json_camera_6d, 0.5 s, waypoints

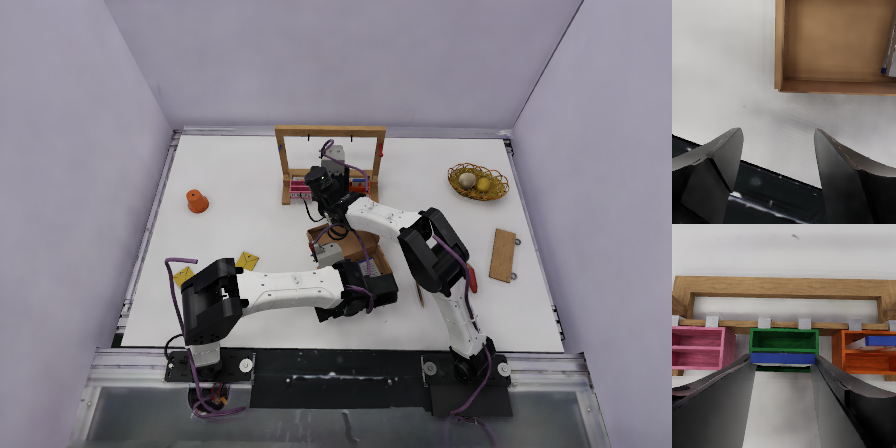R -16 -110 1072, 1 -54 84, 100 1 0, 44. L -4 190 915, -21 4 98, 92 -33 21, 61. Camera 974, 1 -50 -87
{"right": {"position": [-0.016, -0.110, 1.072], "rotation": [0.012, -0.843, -0.537, 1.000, 0.013, 0.002], "gripper": 0.044}, "left": {"position": [-0.004, 0.190, 0.915], "rotation": [-0.330, -0.943, -0.033, 0.921, -0.329, 0.207], "gripper": 0.061}}

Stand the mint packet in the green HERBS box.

{"right": {"position": [-0.016, -0.109, 1.074], "rotation": [0.010, -0.846, -0.533, 1.000, 0.013, -0.001], "gripper": 0.031}, "left": {"position": [-0.004, 0.189, 0.915], "rotation": [-0.335, -0.942, -0.034, 0.919, -0.334, 0.207], "gripper": 0.061}}
